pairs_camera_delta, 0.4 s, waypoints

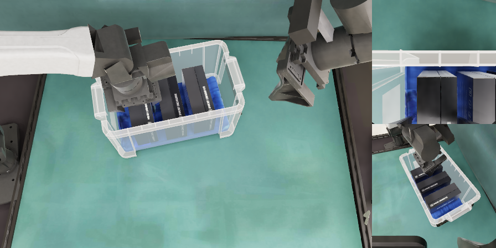R 165 -79 585, -70 9 71, 27 -88 38, 74. L -113 -42 781, -4 4 100, 97 -22 4, 67. Camera 806, 0 -38 -93

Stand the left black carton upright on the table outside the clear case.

R: position x=-29 y=-6 z=+32 rotation rx=-3.4 ry=+12.0 rz=+11.9 | L: position x=+3 y=+1 z=+6 rotation rx=+0.5 ry=+0.7 rz=-0.3 grip=-23
